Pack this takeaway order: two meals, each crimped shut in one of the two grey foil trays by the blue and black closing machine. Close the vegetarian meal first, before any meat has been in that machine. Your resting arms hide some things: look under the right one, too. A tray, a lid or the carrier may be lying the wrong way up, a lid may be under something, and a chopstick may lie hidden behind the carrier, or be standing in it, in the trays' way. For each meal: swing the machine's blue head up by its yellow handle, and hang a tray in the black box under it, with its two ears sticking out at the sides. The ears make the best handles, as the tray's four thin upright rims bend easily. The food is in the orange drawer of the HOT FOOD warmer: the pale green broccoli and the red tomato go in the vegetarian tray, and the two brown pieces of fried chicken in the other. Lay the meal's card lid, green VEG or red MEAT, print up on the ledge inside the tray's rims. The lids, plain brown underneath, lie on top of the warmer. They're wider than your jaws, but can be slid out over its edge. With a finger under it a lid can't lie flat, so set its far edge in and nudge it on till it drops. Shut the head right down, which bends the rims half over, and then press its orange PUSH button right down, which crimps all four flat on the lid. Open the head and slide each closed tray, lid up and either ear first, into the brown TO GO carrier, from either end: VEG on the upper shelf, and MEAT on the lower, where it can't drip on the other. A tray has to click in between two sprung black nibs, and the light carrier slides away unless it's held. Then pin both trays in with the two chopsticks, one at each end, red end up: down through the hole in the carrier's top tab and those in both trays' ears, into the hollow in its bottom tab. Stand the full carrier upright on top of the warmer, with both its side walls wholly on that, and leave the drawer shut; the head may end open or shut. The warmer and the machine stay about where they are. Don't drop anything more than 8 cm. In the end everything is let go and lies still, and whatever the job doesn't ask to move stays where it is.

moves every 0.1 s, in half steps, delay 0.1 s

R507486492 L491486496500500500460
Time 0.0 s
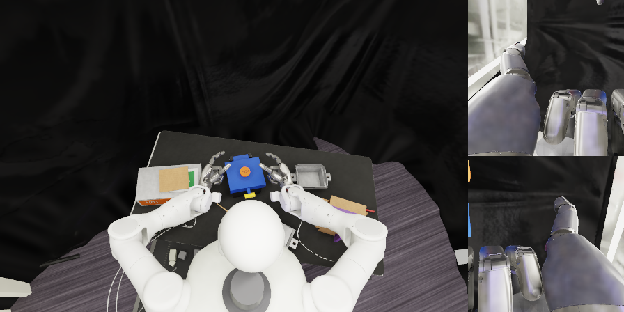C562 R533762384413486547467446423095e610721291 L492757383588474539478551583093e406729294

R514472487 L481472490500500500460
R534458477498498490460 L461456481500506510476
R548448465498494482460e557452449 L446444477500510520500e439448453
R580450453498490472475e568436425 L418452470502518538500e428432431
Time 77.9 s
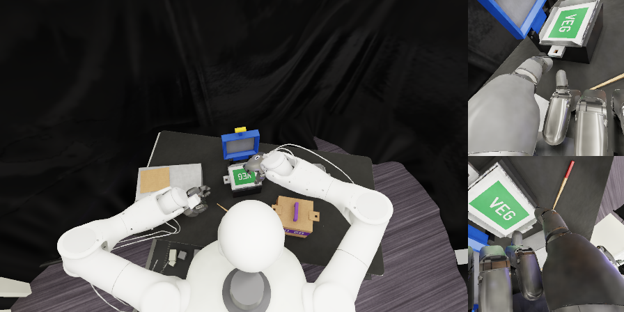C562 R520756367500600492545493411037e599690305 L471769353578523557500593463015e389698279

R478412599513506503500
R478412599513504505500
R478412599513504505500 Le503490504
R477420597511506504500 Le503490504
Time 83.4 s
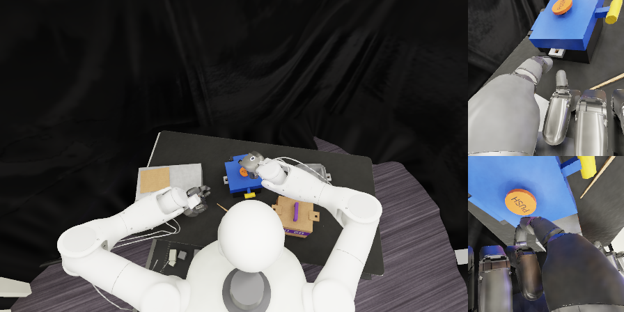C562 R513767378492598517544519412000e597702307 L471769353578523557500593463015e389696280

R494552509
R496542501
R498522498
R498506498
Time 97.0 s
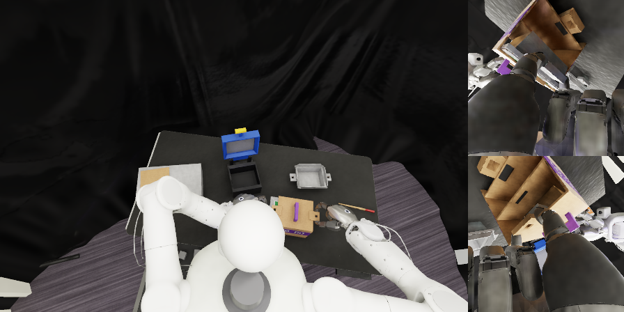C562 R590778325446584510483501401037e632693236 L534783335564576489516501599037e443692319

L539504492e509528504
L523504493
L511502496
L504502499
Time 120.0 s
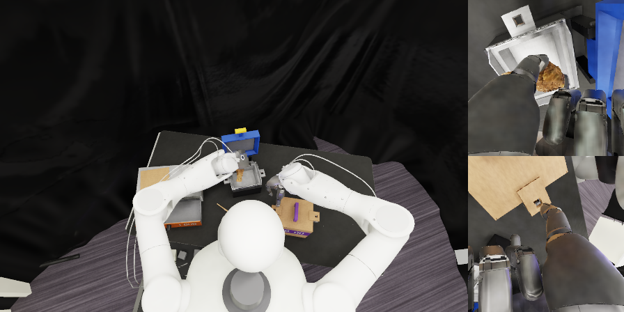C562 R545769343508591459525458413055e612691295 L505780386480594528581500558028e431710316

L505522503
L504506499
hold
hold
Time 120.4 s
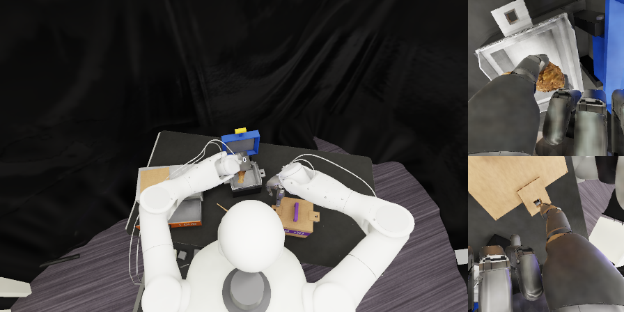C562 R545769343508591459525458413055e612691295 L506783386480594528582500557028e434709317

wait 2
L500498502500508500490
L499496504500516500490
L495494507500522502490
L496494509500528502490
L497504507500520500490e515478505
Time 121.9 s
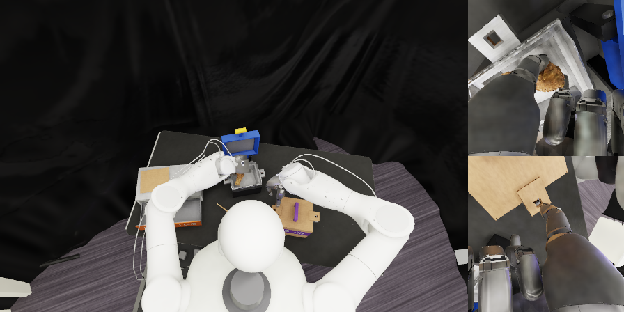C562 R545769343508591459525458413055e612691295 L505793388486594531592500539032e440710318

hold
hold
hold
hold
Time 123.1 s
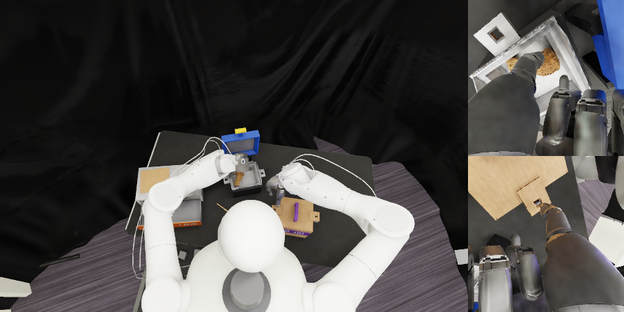C562 R545769343508591459525458413055e612691295 L506787388486594532592500539046e438705318

L486424493500494500515
L474438483500488498500
L440460466499482496500
L415476446501478496500e406460458
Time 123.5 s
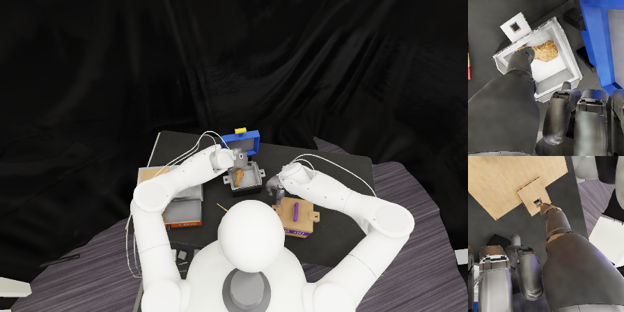C562 R545769343508591459525458413055e612691295 L501773384485594531590500544066e429697315

L395494438500476498500e399470446
L389502437500476498500
L385510438499476496500
L383512441499476496500
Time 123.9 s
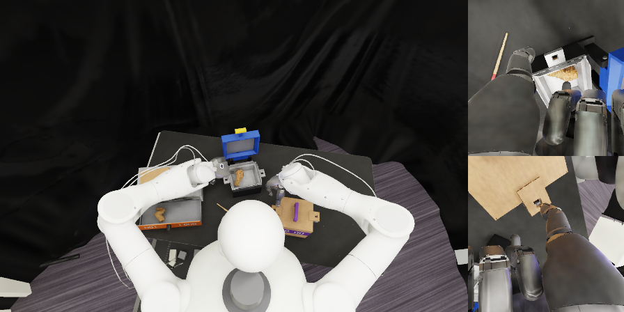C562 R545769343508591459525458413055e612691295 L480772371483594528581498559066e408692303

L382512443497476496500
L380512445497476496500
L377510450495476495500
L378510452493476495500
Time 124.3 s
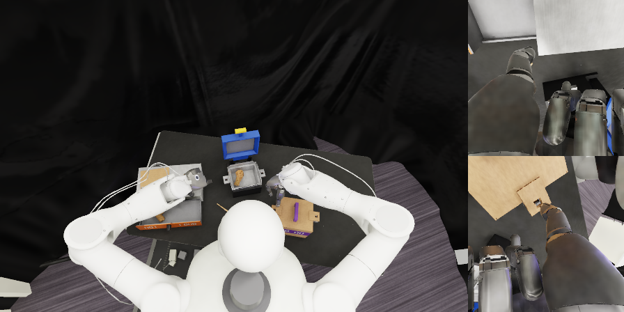C562 R545769343508591459525458413055e612691295 L451775357481596522568497573066e390696281

L380510452493478495500
L380510452492478493500
L380514452494476493500
L382520451495474495500
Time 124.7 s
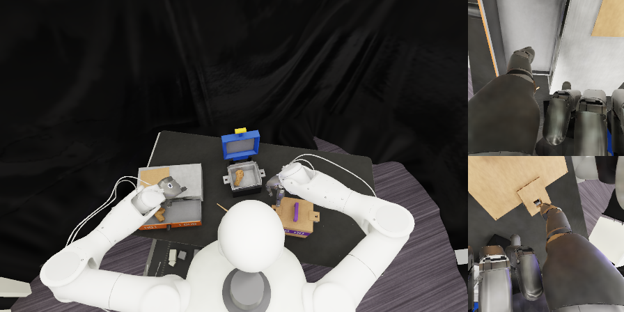C562 R545769343508591459525458413055e612691295 L429777348482597515557498582066e383701261

L399536458493476495500
L417550466495480495500
L453550479497486496500
L480544490498492498500
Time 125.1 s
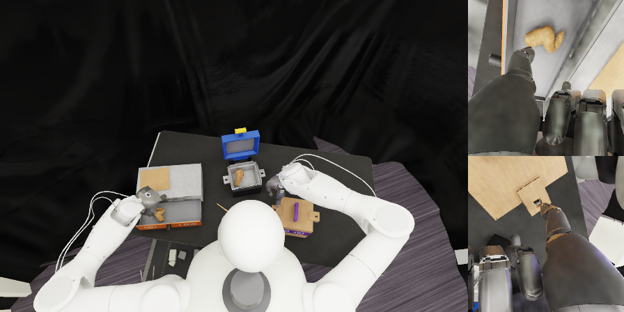C562 R545769343508591459525458413055e612691295 L409785340483598508542500591066e381706248

L495524497
L500506500
hold
hold
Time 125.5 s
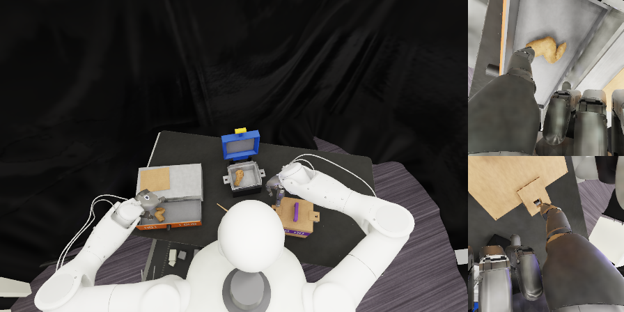C562 R545769343508591459525458413055e612691295 L407789340483598507540500591066e381705249

hold
L500516500
L500532498
L502540498
L502542498
L500540498
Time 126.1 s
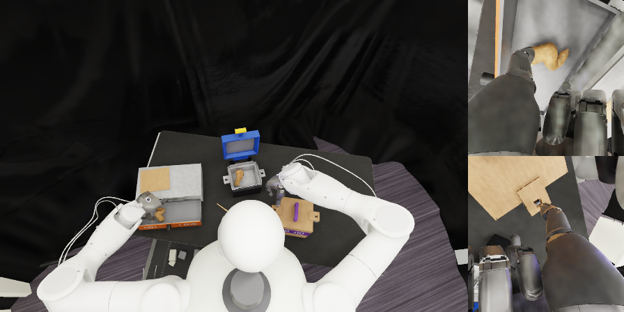C562 R545769343508591459525458413055e612691295 L407796339484598507540500592067e382704253

L500536500
L502532500
L502528500
L500516500500500498460
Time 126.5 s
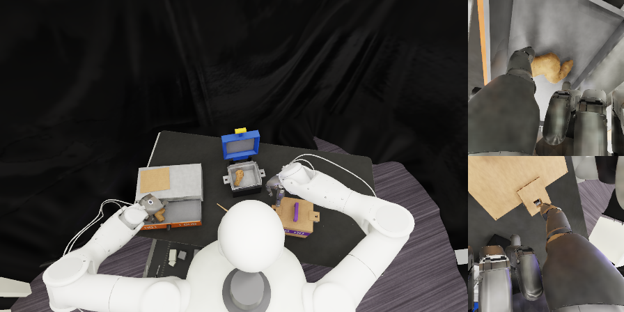C562 R545769343508591459525458413055e612691295 L408804339483598507540500592067e382703259

L500504500500500498460
L500500500498500500460
L500500500498500500460
L500500498500500500460
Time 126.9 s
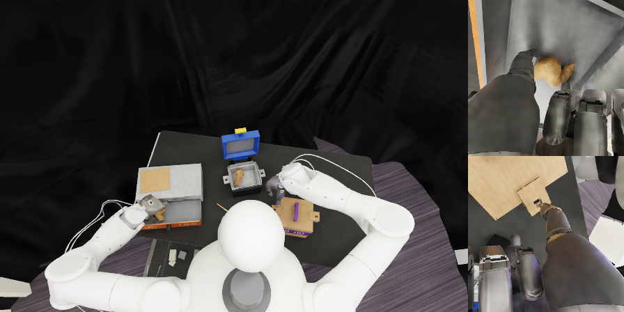C562 R545769343508591459525458413055e612691295 L407805339484598507540500592054e382703261

hold
hold
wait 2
L500482500
L500462500
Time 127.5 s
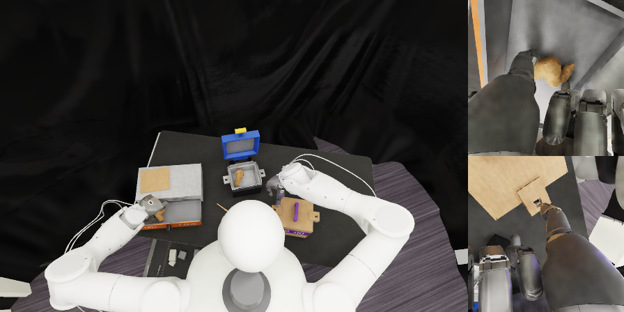C562 R545769343508591459525458413055e612691295 L407804339484598507540500592054e382704259

L500434502
L500416500
L505416503
L509424506
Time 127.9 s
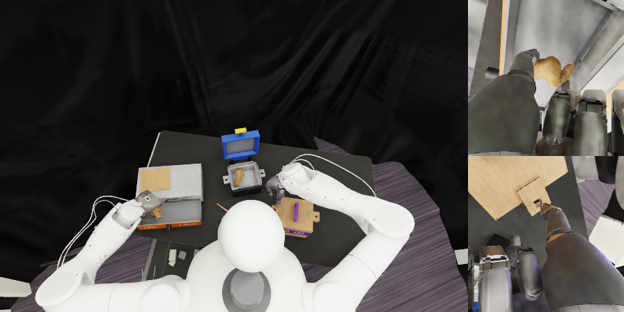C562 R545769343508591459525458413055e612691295 L408790339484598507540500591054e381705250

L537438519
L563448528
L592460540500502498490
L611472550497504496490
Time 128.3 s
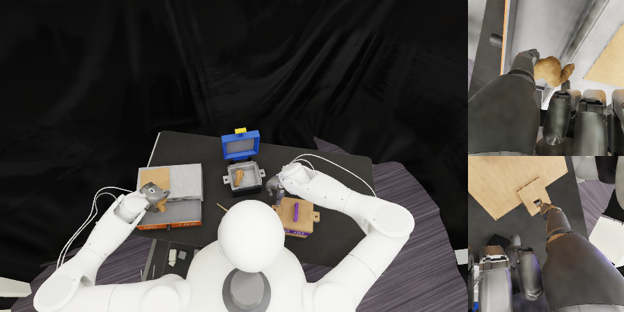C562 R545769343508591459525458413055e612691295 L418777344484599507540500592054e382704252

L617482551498506498490
L619488551
L619490551498504498490
L621490550
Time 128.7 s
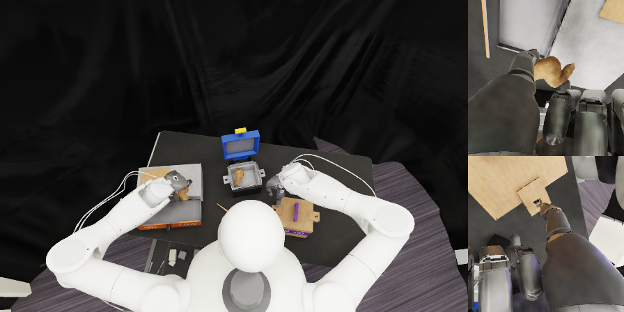C562 R545769343508591459525458413055e612691295 L446773357487599506543500590054e389696277

L622490548
L622492546500502498490e567500594
L622490546500500498490e575506586
L624492544498496500490
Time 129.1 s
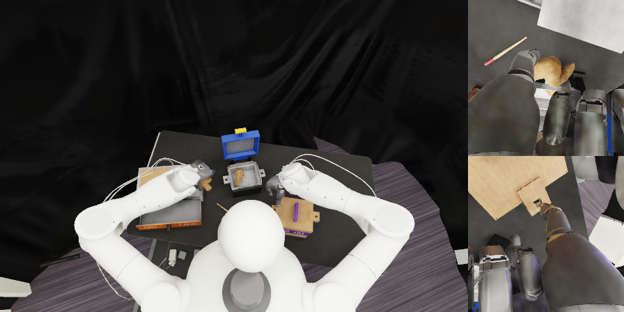C562 R545769343508591459525458413055e612691295 L469771366488599506543500590054e401694296

L625490541500492502490
L626490537500490502490
L626496535501488504490
L626502535501486504490
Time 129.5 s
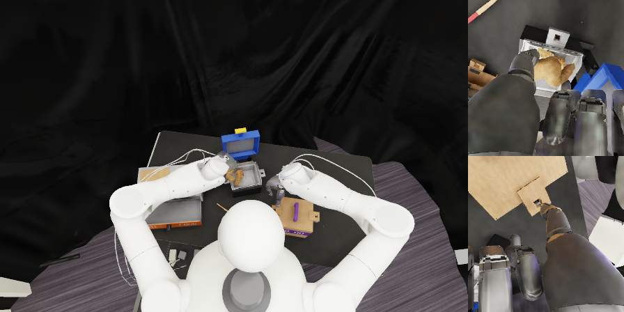C562 R545769343508591459525458413055e612691295 L495769376486599505536500593054e421695311

L606518527500486502490
L586532519500488502490
L549540510498494502490
L525542501e538510506
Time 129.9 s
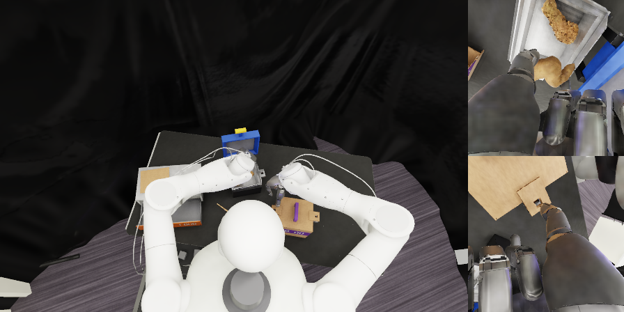C562 R545769343508591459525458413055e612691295 L514773382483598505527500596054e441700319

L508524500e519500502
L504504499
hold
hold
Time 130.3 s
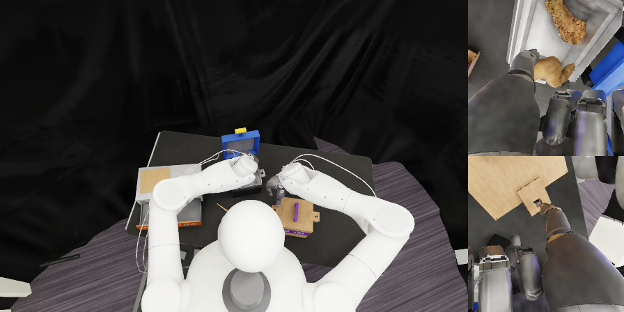C562 R545769343508591459525458413055e612691295 L516778382483598504527501596054e445702319

L500516500
L500530500500506500490
L500544498500510500490
L498550498500510500490
L498542498
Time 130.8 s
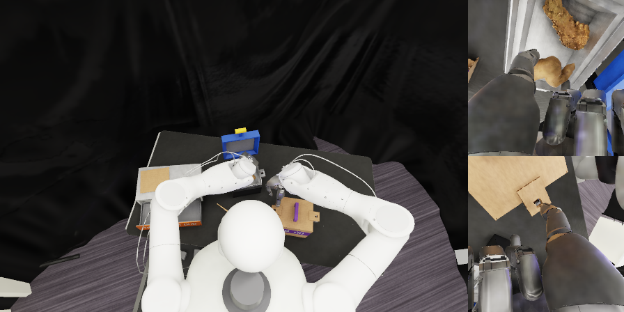C562 R545769343508591459525458413055e612691295 L516784382483598505531500595054e446704319

L500532498
L502516500500500500516
L502504500500500500516
L500500500500500500515
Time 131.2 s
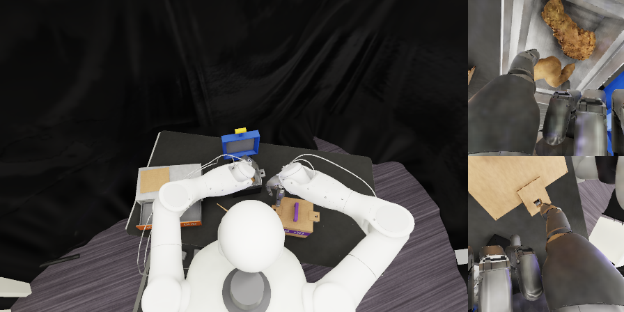C562 R545769343508591459525458413055e612691295 L516790382483598505532501595058e447707319

hold
hold
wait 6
L500480500
L500460500
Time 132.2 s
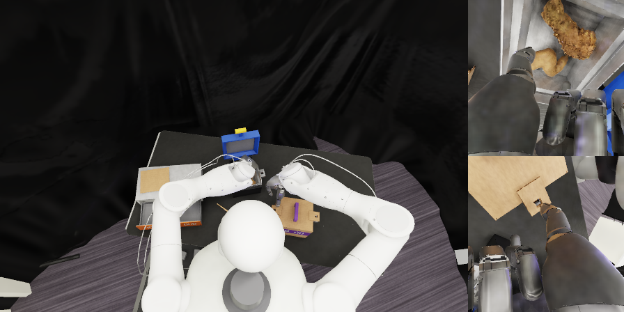C562 R545769343508591459525458413055e612691295 L516789382483598505533501595065e447706319

L498434500500500500460
L498418500500500500460
L486432491500496492460
L475452479497494486477
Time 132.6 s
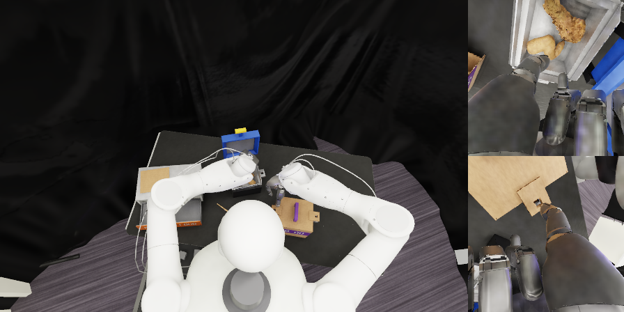C562 R545769343508591459525458413055e612691295 L515775381485599505533500595016e441700318

L444476455493494477494
L422496430493496469500
L404514422491494467500e366498436
L401526416489494468500e373502422
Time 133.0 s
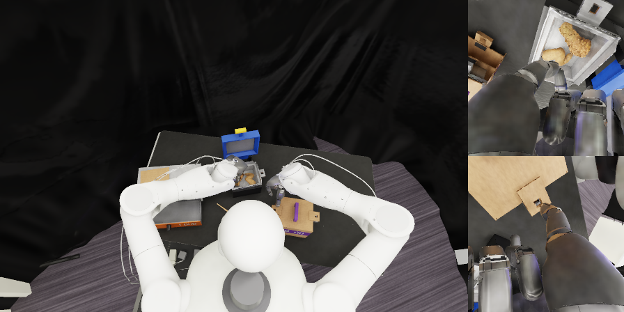C562 R545769343508591459525458413055e612691295 L503772369503600500530499595000e420698311

L400528415490494469500
L402530412492496471500
L402528412493496475500
L404526410491494477500
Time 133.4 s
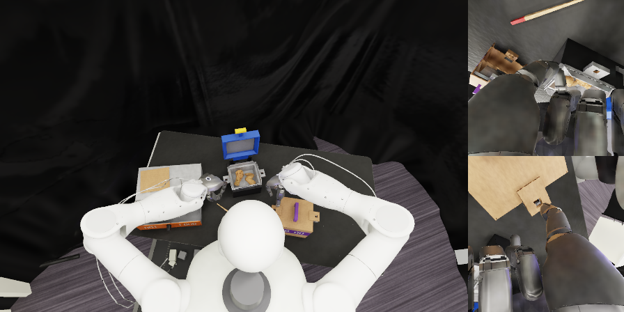C562 R545769343508591459525458413055e612691295 L480778347528596493527499596000e395701287

L404522410492494481500
L404522410492494483500
L404526412496490489500
L402528412496488493500
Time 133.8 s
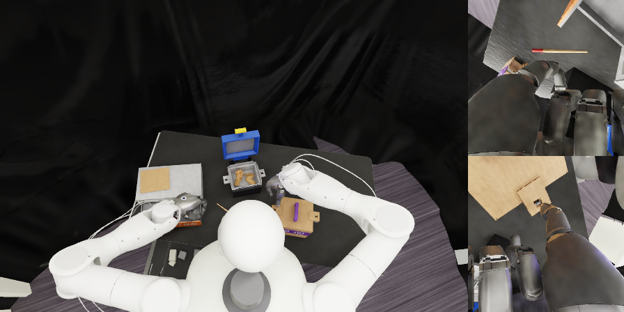C562 R545769343508591459525458413055e612691295 L463783330539592490524500597000e384704263

L402532414499486496500
L401540418500484500500
L401548425501480504500
L399554429504478507500
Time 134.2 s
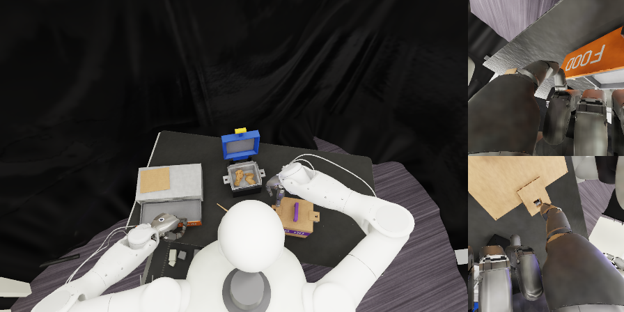C562 R545769343508591459525458413055e612691295 L442790313541591494513500599000e382705236

L399560437504476509500
L399564447504474511500
L417554476504478509500e495488513
L437544501503480505500e488492539
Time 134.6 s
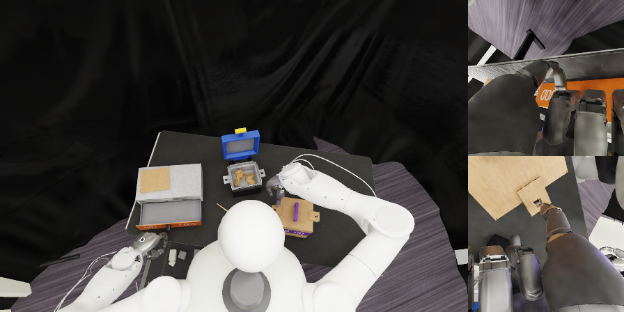C562 R545769343508591459525458413055e612691295 L418804301534594506493497600000e385703226

L465526526502488502500
L482512543500494500500
L491504547
L496500542
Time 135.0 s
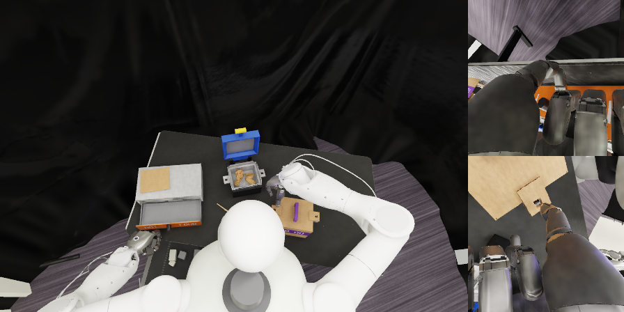C562 R545769343508591459525458413055e612691295 L413808307533594508487496599000e383703233

L496500550
L496500560
L495500573
L494500581
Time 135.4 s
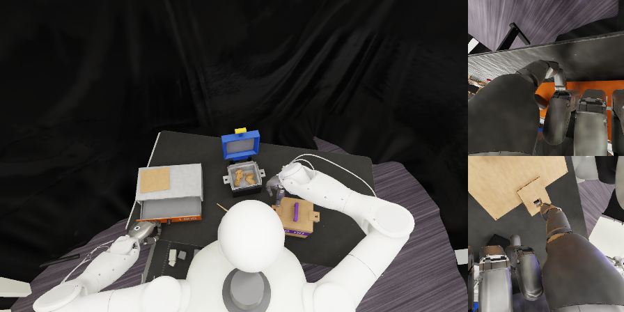C562 R545769343508591459525458413055e612691295 L412808319533594508487496599000e382705243

L496500580
L496500578
L498500560
L500500539
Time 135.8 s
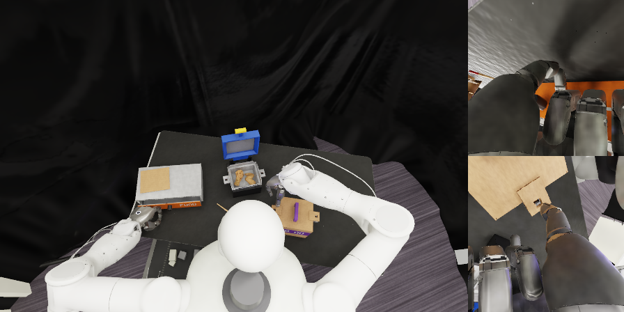C562 R545769343508591459525458413055e612691295 L411808335533594508487496599000e382706257

L500500529
L499500525
L500500512
hold
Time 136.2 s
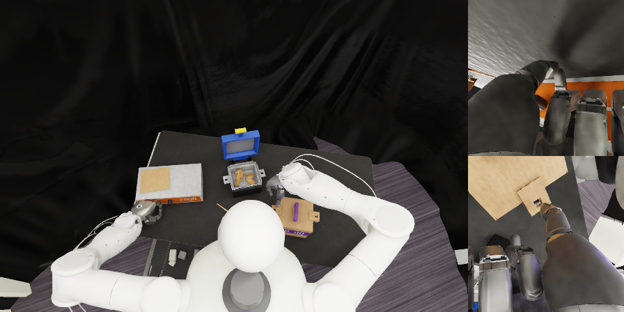C562 R545769343508591459525458413055e612691295 L411808341533594508487496599000e383706262

hold
hold
L502500481
L502500463
L500492451500496500500
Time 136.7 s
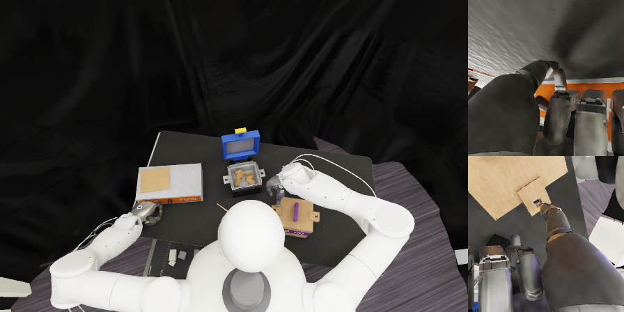C562 R545769343508591459525458413055e612691295 L411808338533594508488496599000e382706260

L500482449502494500500
L493462477502492498500
L491446504502492498500
L486428542502490500500
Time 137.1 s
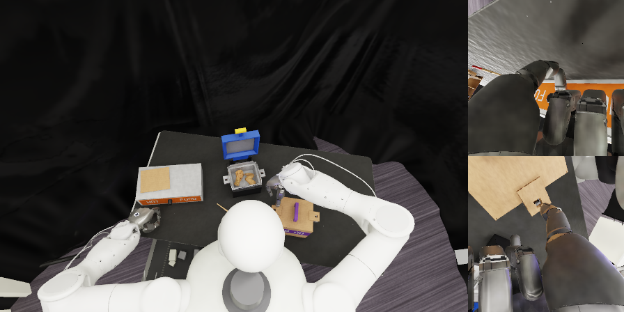C562 R545769343508591459525458413055e612691295 L411802331534594510483495599000e381705248

L482414569502488498500
L484414589502486498500
L482420600500486498500
L484432610499488496500
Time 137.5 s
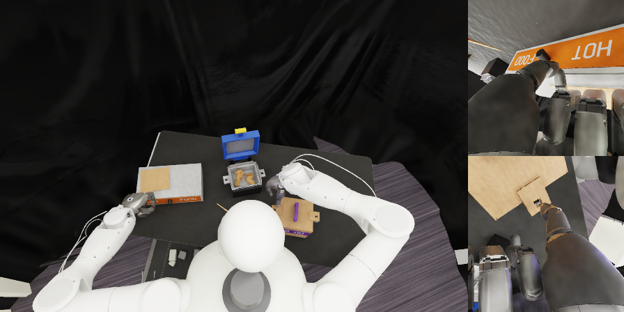C562 R545769343508591459525458413055e612691295 L407785347534593514474495597000e382705247

L487444615499488496500
L492470598498488498500
L494490581498490498500
L497518556498494498500
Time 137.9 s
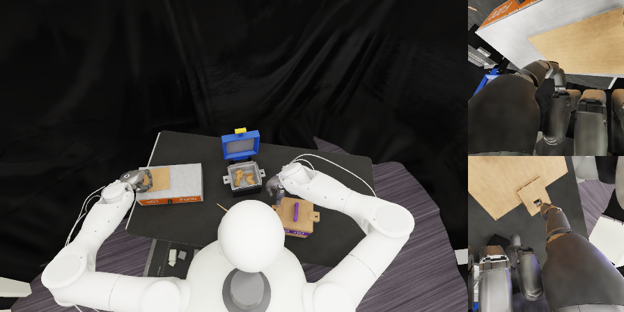C562 R545769343508591459525458413055e612691295 L404775371534593516464497593000e383703264

L500538537500496500500
L499550516
L501550506500498498500
L502540502
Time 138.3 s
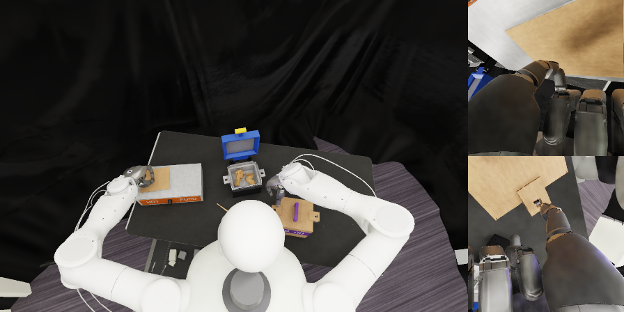C562 R545769343508591459525458413055e612691295 L403783375534592517462497593000e386703273

L502530500
L500516500
L500506500
L501504496
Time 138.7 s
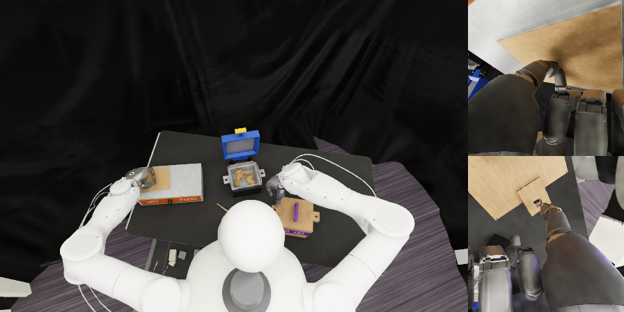C562 R545769343508591459525458413055e612691295 L404787376535592518462496592000e387704276

L501504496
L499504496
L499504496
L499506496
L499506496
L499504496
L499504496
L501504487
L501506477
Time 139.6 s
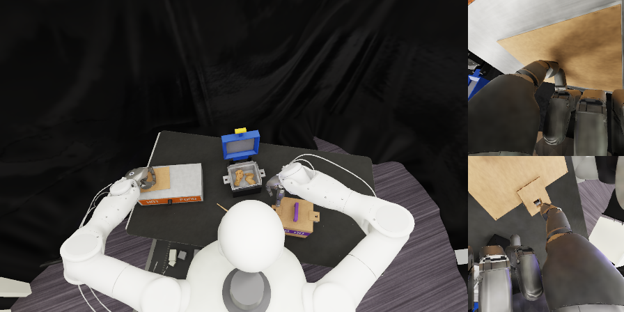C562 R545769343508591459525458413055e612691295 L404787375535592518462496592000e386704274

L499506467
L500504459
L500504453
L500506451
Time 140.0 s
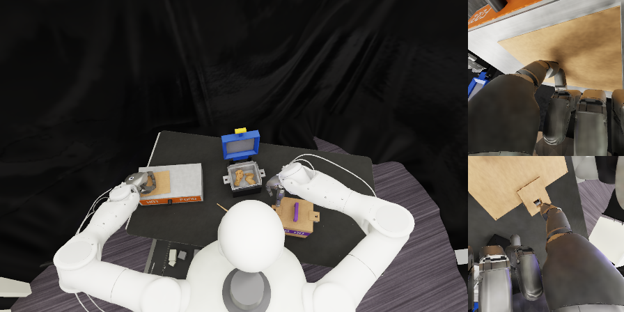C562 R545769343508591459525458413055e612691295 L405787369535592518462496592000e385704269

L500506449
L500504449
L500504453
L499506457
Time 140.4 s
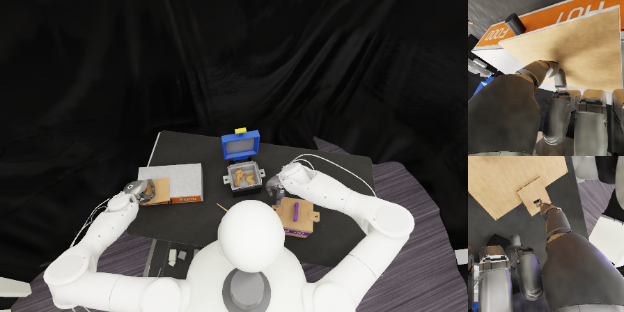C562 R545769343508591459525458413055e612691295 L405787359535592518462496592000e382704260

L499506476
L498504492
L499488496
L499472496
